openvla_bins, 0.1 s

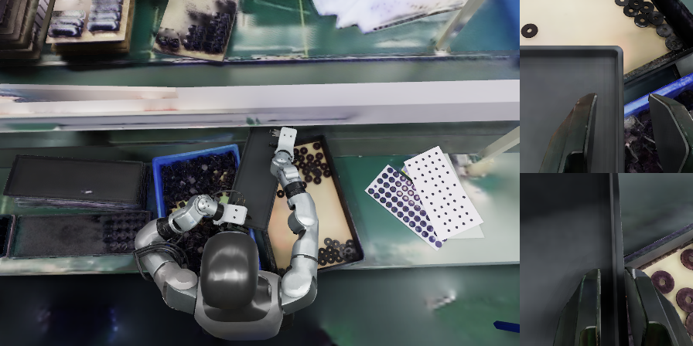R 96 -109 1112, 19 -53 83, 97 24 -7, 13. L -39 156 968, 73 41 55, -26 91 -33, 33. Camera 1110, 0 -35 -94

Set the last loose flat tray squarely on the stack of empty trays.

128 128 128 128 128 128 0 130 131 134 128 128 128 92
